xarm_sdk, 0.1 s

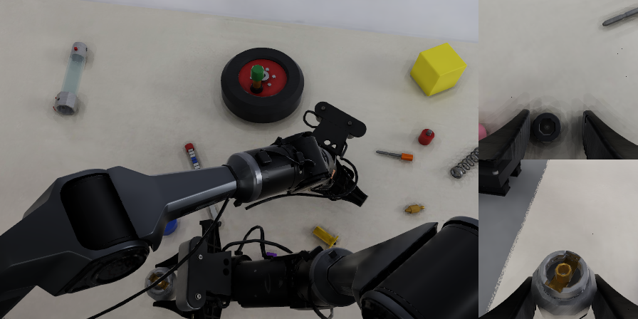R 166 65 52, -7 86 -51, 99 13 9, 44. L 396 -155 13, 44 -28 -86, -53 -85 1, 41. Camera 10 -61 722, 48 7 -87, 14 -99 0
right.set_servo_cartesian([165.6, 64.6, 52.0, 169.8, -58.6, 106.3])
right.set_gripper_position(375)
left.set_servo_cartesian([396.3, -155.2, 12.8, 179.4, -31.2, -31.4])
left.set_gripper_position(353)

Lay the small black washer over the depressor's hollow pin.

right.set_servo_cartesian([165.5, 64.6, 52.1, 169.8, -58.6, 106.4])
right.set_gripper_position(0)
left.set_servo_cartesian([397.7, -153.0, 12.1, 179.6, -30.8, -31.4])
left.set_gripper_position(360)
